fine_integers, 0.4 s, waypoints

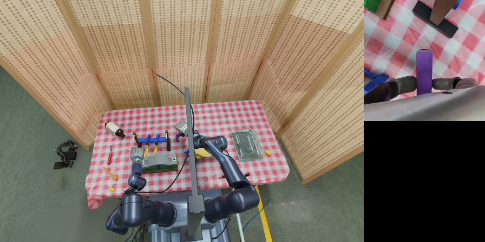R 546 4 101, -8 15 -99, 85 52 1, 19, tips -10 93 115, -27 111 146, -30 76 98, -43 78 82, -58 81 72. L 361 284 129, 1 -2 -100, 100 4 1, 86, tips -1 73 138, 12 143 150, 17 78 90, 32 83 76, 51 85 69. Camera -151 23 1282, 56 -2 -83, -7 -100 -2
54646,428,10052,-14663,-26131,-1364,1859,-965,9348,11549,-2709,11086,14611,-2968,7642,9773,-4289,7832,8155,-5843,8117,7215,36095,28395,12886,21687,22459,-70,8597,-104,7265,13772,1193,14315,14974,1682,7831,9043,3180,8336,7585,5053,8546,6854

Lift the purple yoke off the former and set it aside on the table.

54799,338,8778,-14749,-26210,-1293,0,-967,9345,11557,-2709,11083,14610,-2968,7642,9773,-4289,7832,8156,-5838,8116,7205,36060,28428,12855,21861,22412,34,9201,-105,7281,13762,1196,14299,14976,1682,7831,9042,3180,8336,7584,5053,8546,6854
